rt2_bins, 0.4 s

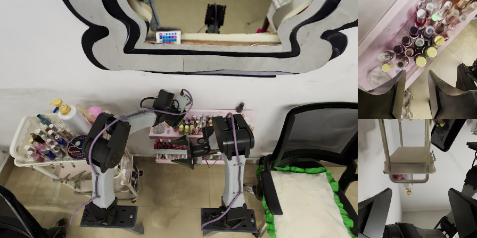R 278 -9 100, -6 93 -35, -100 -6 1, 86. L 427 -23 140, 47 -53 -71, -75 -67 0, 34. Camera -97 -41 950, 55 1 -83, 3 -100 0

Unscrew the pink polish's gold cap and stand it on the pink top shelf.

0 128 128 128 128 128 128 0 128 128 128 127 129 129 155
